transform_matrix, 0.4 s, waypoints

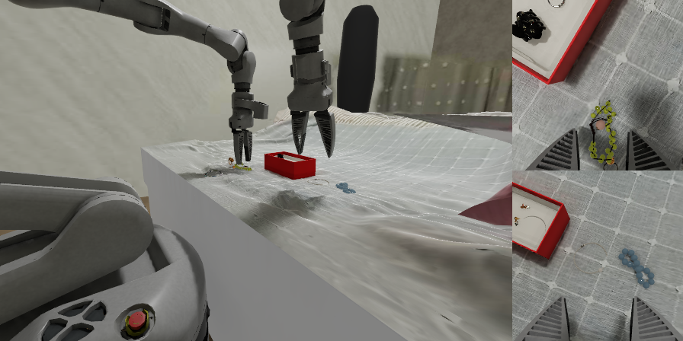R 609 -202 114, 27 10 -96, 35 -94 0, 73. L 585 125 39, 0 0 -100, -89 -45 0, 53. Camera 119 -655 221, 54 81 -24, 83 -56 0
right matrix: 0.895 0.351 0.275 0.609 0.337 -0.936 0.099 -0.202 0.292 0.004 -0.956 0.114; gripper: 0.073
left matrix: 0.451 -0.892 -0.003 0.585 -0.892 -0.451 -0.003 0.125 0.001 0.004 -1.000 0.039; gripper: 0.053

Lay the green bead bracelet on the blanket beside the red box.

right matrix: 0.895 0.352 0.275 0.609 0.337 -0.936 0.100 -0.202 0.293 0.003 -0.956 0.114
left matrix: 0.449 -0.894 -0.004 0.584 -0.894 -0.449 0.001 0.126 -0.003 0.003 -1.000 0.013; gripper: 0.054
